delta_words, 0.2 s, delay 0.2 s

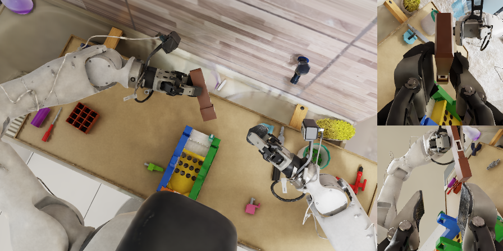R 161 851 160, -77 -15 61, 22 85 48, 37. L 23 847 277, 97 10 -21, -6 -77 -63, 13. Camera 1060, 0 98 21, 100 0 0

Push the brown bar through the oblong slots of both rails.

R tipaway 0 open 1 L right 25 up 13 near 19 tipnear 7 ccw 7 tipright 11 close 13
